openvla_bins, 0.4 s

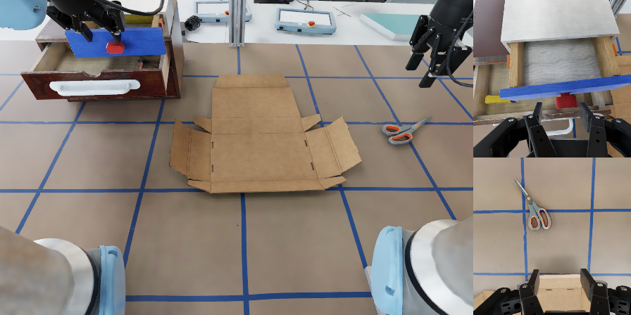R 384 -174 602, -3 65 76, 4 76 -65, 60. L -289 -263 620, -2 19 98, 100 3 2, 58. Camera 577, 2 -65 -76

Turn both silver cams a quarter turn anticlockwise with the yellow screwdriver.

128 128 128 128 128 128 176 67 110 121 106 183 201 137
